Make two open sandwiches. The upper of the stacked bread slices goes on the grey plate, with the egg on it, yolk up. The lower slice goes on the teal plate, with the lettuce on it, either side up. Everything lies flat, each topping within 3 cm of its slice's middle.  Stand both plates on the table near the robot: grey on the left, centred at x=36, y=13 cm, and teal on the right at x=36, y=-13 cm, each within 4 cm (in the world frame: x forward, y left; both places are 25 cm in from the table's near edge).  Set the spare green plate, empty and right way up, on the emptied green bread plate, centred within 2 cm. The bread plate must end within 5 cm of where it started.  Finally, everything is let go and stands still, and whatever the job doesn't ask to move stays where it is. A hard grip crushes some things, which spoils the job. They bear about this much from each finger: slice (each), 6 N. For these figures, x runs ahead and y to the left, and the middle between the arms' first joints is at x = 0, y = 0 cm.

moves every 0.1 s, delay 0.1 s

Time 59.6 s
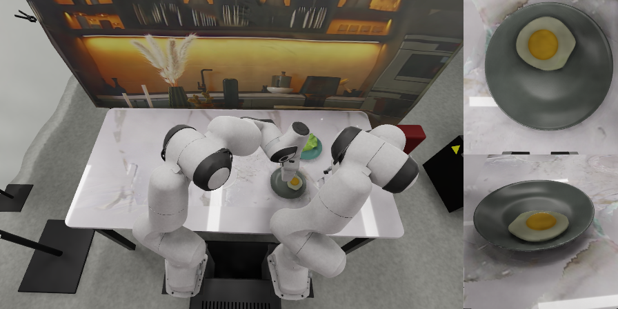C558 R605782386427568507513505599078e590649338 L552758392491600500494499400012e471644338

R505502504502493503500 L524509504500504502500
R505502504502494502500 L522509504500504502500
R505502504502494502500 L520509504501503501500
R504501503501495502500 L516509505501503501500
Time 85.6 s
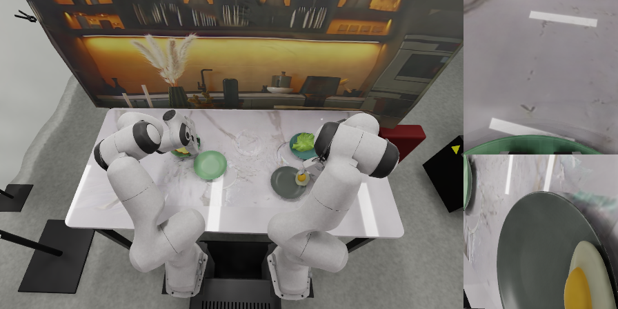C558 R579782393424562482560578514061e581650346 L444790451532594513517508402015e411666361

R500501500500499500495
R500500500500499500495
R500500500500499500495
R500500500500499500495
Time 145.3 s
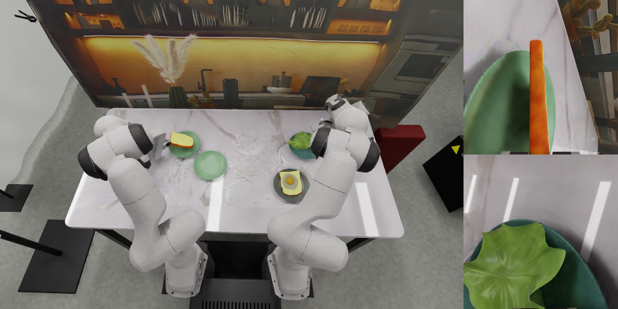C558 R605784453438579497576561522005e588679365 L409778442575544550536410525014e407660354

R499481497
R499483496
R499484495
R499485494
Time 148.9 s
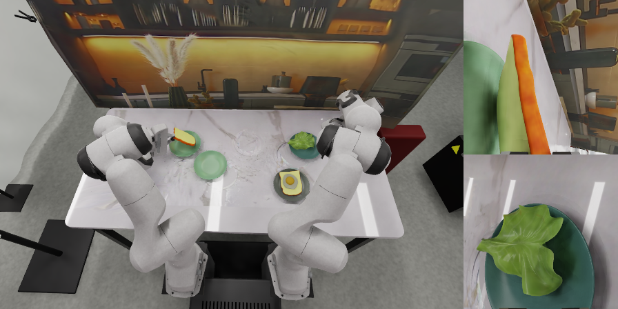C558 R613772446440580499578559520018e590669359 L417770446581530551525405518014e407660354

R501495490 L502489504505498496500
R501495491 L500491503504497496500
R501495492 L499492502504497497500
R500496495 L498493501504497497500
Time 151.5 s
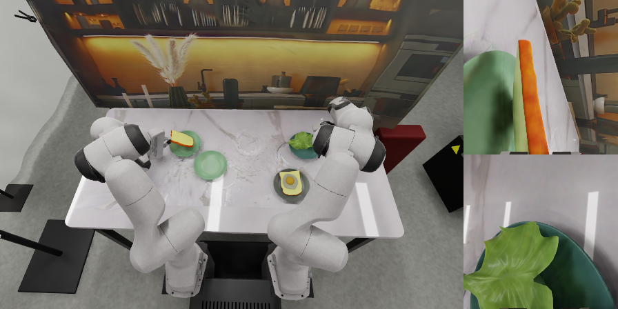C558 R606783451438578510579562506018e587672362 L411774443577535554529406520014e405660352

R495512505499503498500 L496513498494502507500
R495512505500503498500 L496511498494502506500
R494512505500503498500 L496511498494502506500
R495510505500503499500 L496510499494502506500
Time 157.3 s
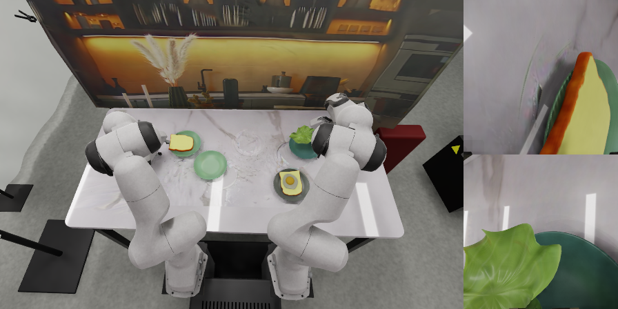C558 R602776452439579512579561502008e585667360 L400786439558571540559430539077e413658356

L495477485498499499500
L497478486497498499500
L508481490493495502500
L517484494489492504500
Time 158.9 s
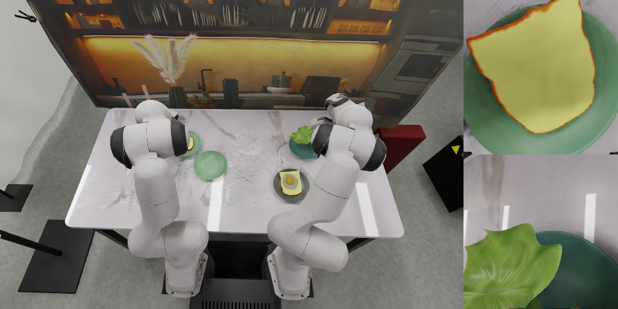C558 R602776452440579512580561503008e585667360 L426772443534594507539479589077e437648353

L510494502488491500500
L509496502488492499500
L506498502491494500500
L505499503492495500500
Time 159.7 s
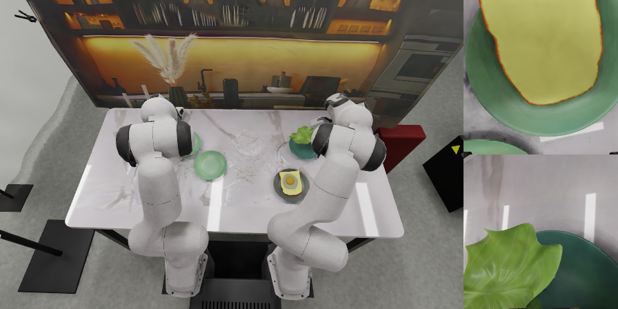C558 R602777452440579512580561503008e585667360 L433769444534594496527495596077e440649354

L504500503494497500500
L502500502495498500500
L500500501496499500500
hold
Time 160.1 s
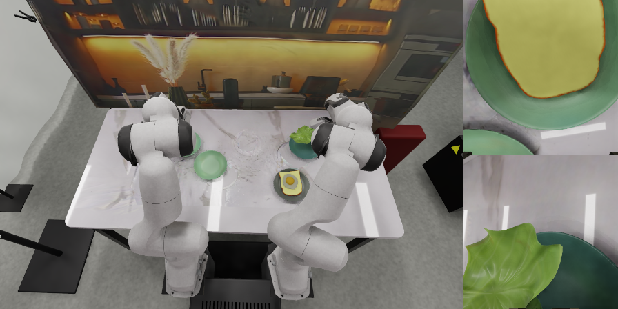C558 R602777452440579512580560503008e585668360 L434768445535593493524498597077e441650355

L498501500
L498501500
L498501500
hold
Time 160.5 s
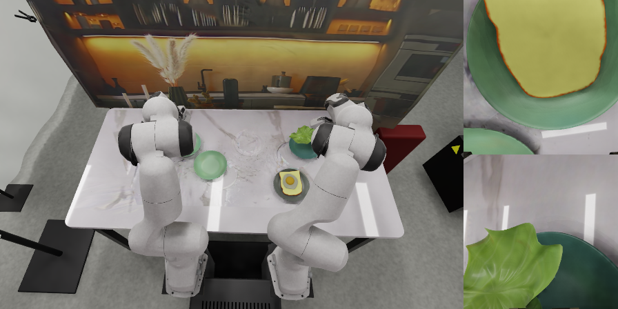C558 R602777452440579512580560503008e585668360 L434768445535593492524500597077e441650356

hold
hold
hold
hold
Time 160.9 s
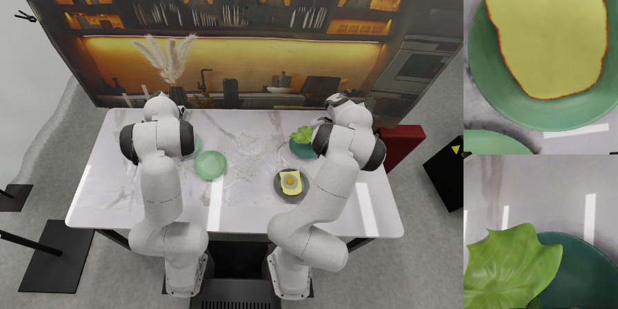C558 R602777452440579512580560503008e585668360 L434769445535593491524501597077e442651356

hold
hold
L508513500500500500460
L515526500500501501460
L521538500501502501460
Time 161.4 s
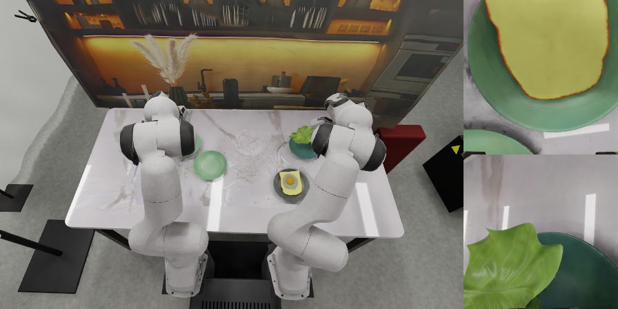C558 R602777452440579512580561503008e585668360 L434770445535593490524501597051e442651357

L524543502502501501477
L522540504503501501500
L516535506504500500500
L509528507504499500500
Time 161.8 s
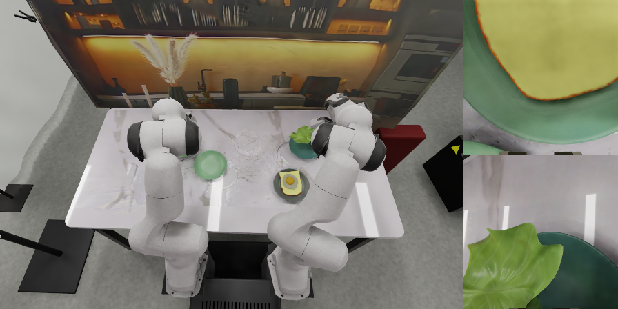C558 R602777452440579512579561503008e585668360 L440781443532594487527504596015e444656361

L504522508504499499500
L502517508504499499500
L501514508505499498500
L501513507505499498500
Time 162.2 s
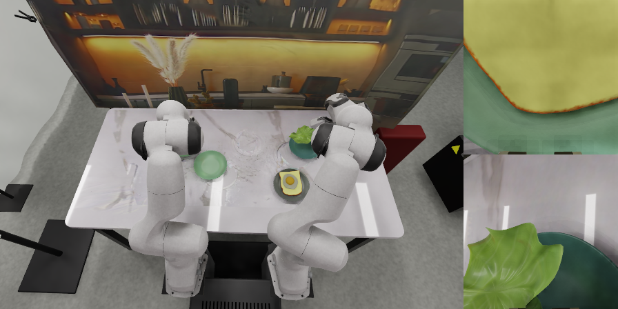C558 R602777452440579512579561503008e585668360 L441787443531594486527505596015e445660364

L501513507505499498500
L500512506505500498500
L500512506505500498500
L500511506505500498500
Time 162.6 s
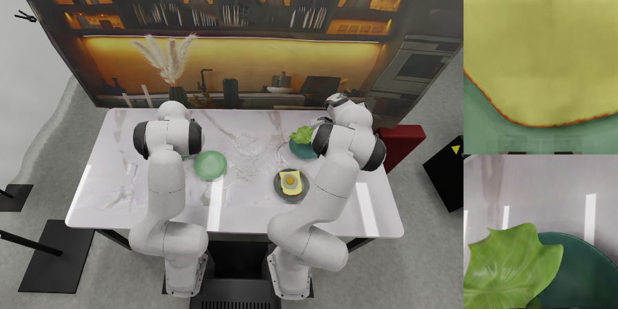C558 R602777452440579512579561503008e585668360 L441790444531594486527505596015e445661365

L501508506505499498500
L501506506505499497500
L501504506505499497500
L501503506505499497500
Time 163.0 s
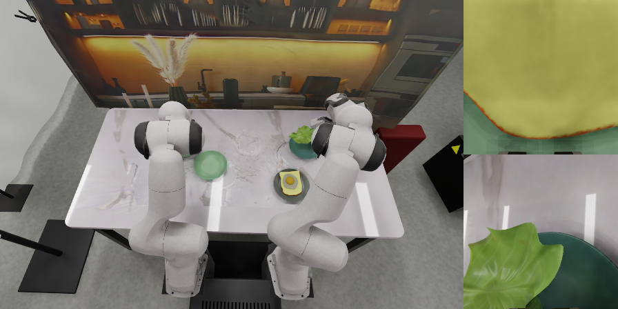C558 R602777452440579512579561503008e585668360 L441792444531594486527505596015e445663366

L501502505505499498500
L502502505505499498500
L501502503504500498500
L501502501
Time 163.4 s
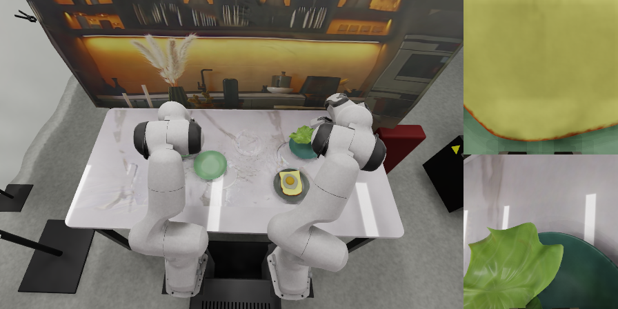C558 R602777452440579512579561503008e585668360 L441792445532594489526502596015e445663367

hold
hold
L500499498
L501499498
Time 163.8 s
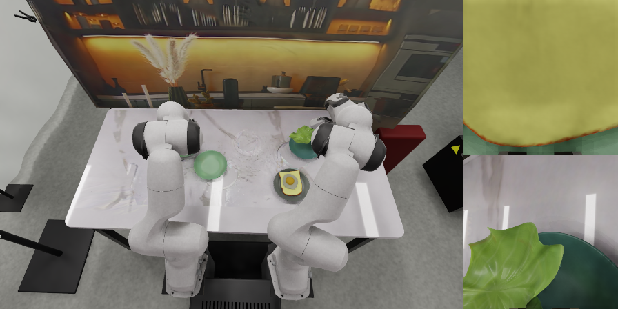C558 R602777452440579512579561503008e585668360 L441793446533594491526500596015e444663367

L500499498
L500499498
L500499498
L500498499
L500498499
L500498499
L497500500500500502500
L493501501501500504500
L491502502502500509500
L490502501503500515500
L490501500503500519500
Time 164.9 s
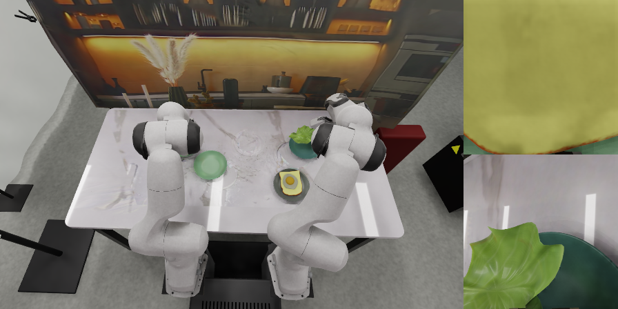C558 R602777452440579512579561503008e585668360 L440794446530595493526499597015e445663367

L492500499503500522500
L491499499502500521500
L489498500502499521500
L486497501502499516500
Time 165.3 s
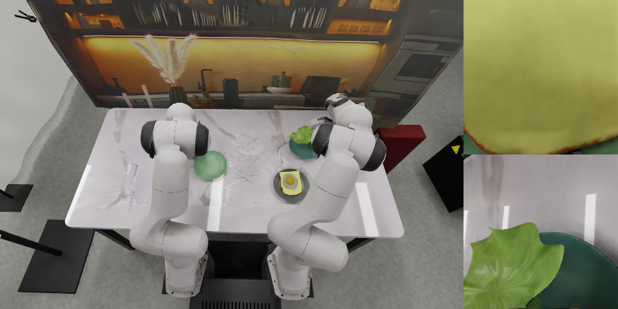C558 R602777452440579512579561503008e585668360 L438794447512599498527499596015e451663366

L483497502501499511500
L482498502500499507500
L481498503499499505500
L489489502499499504500
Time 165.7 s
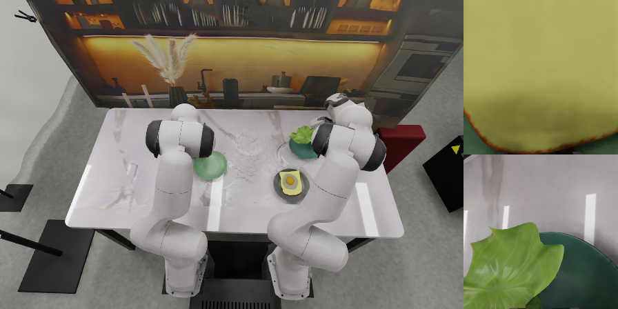C558 R602777452440579512579561503008e585668360 L435794447504600500527499596015e454663365

L498479501499499504500
L500465501497496503500
L500452501496492503500
L493458501492485502500
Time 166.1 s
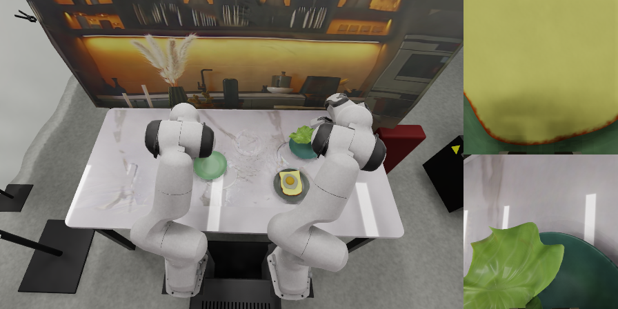C558 R602777452440579512579561503008e585668360 L433789449502600501525498597015e454661364

L485468502489480502500
L479480504487477502500
L475488508487475503500
L475492511486474503500
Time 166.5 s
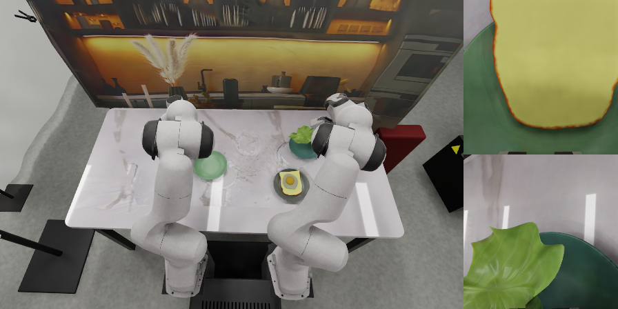C558 R602777452440579512579561503008e585668360 L430779449503600495507505600015e454657361

L475495514486474502500
L474496516486474502500
L473497518486474501500
L473497518487474500500
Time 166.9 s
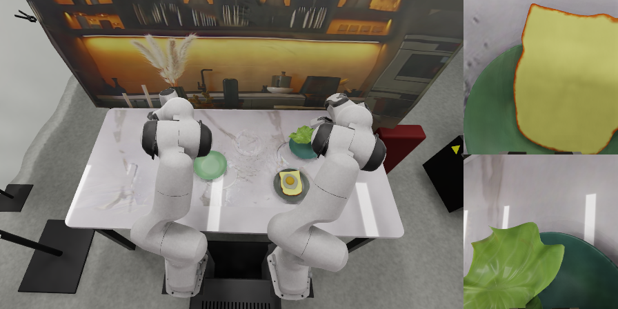C558 R602777452439579512579561503008e585668360 L423776451507599485482516597015e452660364

L475497519487474499500
L476496518487474498500
L476496518488474497500
L477496518488474496500
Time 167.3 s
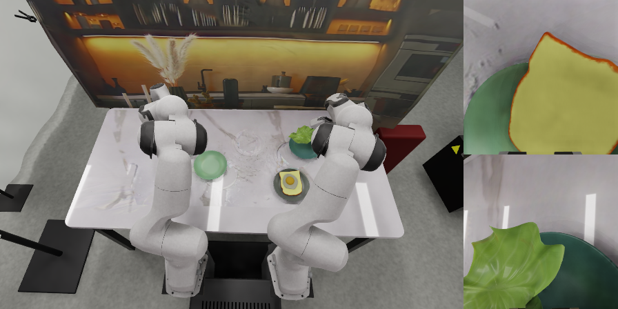C558 R602777452439579512579561503008e585668360 L416774454515596478459527587015e447665368

L477496518488474496500
L477495518488474495500
L478495518488474495500
L478496518489474494500
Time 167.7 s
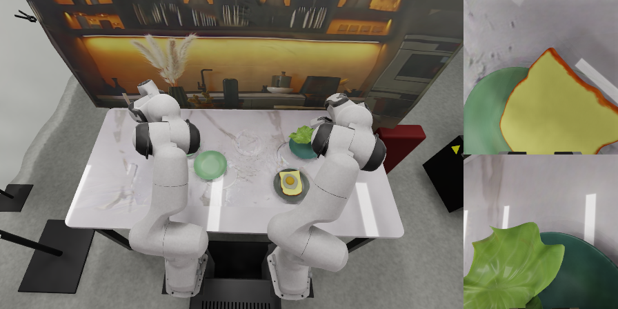C558 R602777452439579512579561503008e585668360 L409772457527593475440537571015e440671372

L479496518489474494500
L480496517490475493500
L483497516490477493500
L489498513492483494500
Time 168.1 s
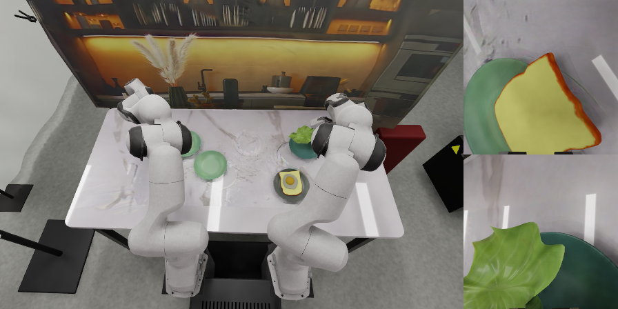C558 R602777452439579512579561503008e585668360 L402769461540589478426546550015e432677374

L491499512493486495500
L494499510493487495500
L496499509493488496500
L498499507494491497500
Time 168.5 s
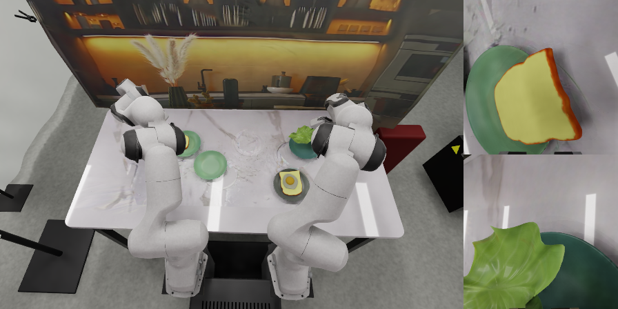C558 R602777452439579512579561503008e585668360 L398768464548586482422551537015e426681375

L497499506494492497500
L497499506494492496500
L498499505494493496500
L497499504495493496500
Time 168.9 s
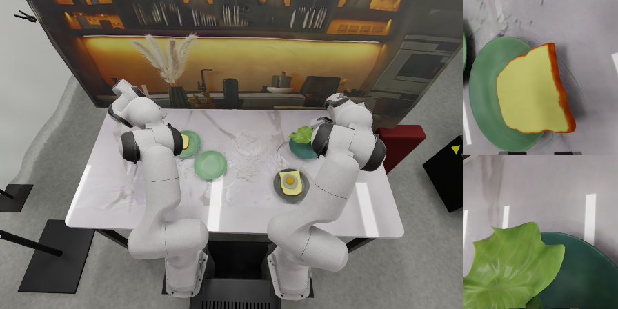C558 R602777452439579512579561503008e585668360 L396768466552584485421554529015e424683375

L498500504495494497500
L500500503495496498500
L503501502495498498500
L504501501495499499500
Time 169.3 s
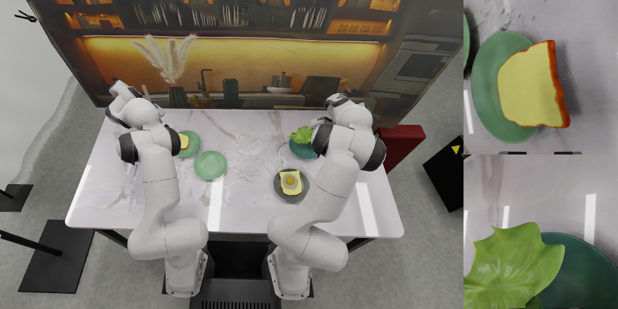C558 R602777452439579512579561503008e585668360 L394767466555583488421556524015e422685375

L505501501495500499500
L504501501495500499500
L503501501496500499500
hold
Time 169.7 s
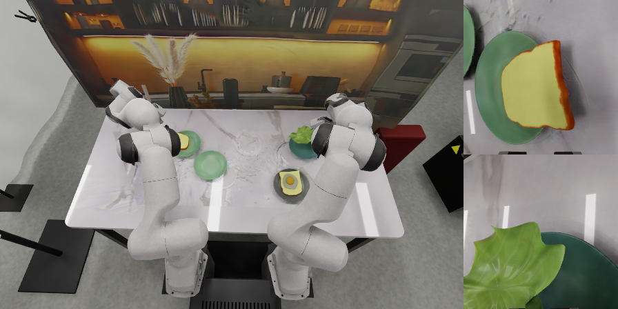C558 R602777452439579512579561503008e585668360 L396767466556582486421557522015e421686375

hold
L499499501
L499498501
hold
